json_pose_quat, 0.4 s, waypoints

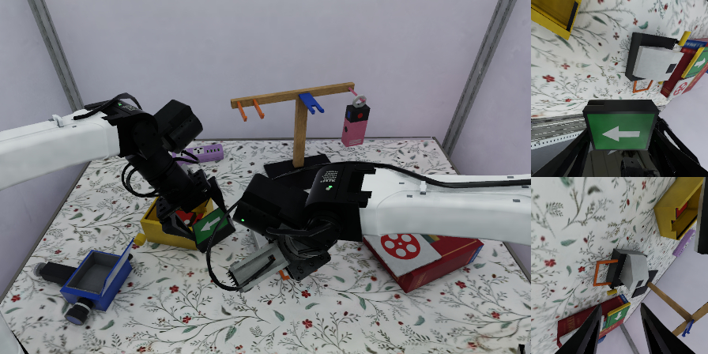R 210 -27 159, 53 12 -84, 68 53 51, 47. L 256 118 168, -7 -48 -88, 39 -82 42, 74. Camera -166 0 647, 76 2 -65, 1 -100 -1
{"right": {"position": [0.210, -0.027, 0.159], "rotation": [0.213, 0.449, 0.848, 0.186], "gripper": 0.047}, "left": {"position": [0.256, 0.118, 0.168], "rotation": [0.235, 0.950, 0.186, -0.083], "gripper": 0.074}}

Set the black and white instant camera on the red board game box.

{"right": {"position": [0.298, -0.038, 0.138], "rotation": [-0.056, 0.534, 0.836, 0.114], "gripper": 0.094}, "left": {"position": [0.258, 0.221, 0.212], "rotation": [0.200, 0.917, 0.346, 0.014], "gripper": 0.060}}
